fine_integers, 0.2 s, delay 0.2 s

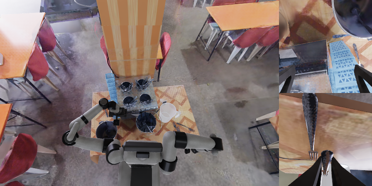R 204 -354 48, 50 18 -85, -35 94 -1, 14. L 307 188 268, 1 1 -100, -2 100 1, 89. Camera -121 23 1398, 50 0 -87, 4 -100 2
20385,-35419,4840,-4598,25422,1170,1398,30713,18833,26808,-309,31338,96,8907

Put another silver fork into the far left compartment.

20287,-35556,5239,-4608,25471,1196,0,30712,18834,26808,-307,31338,96,8974
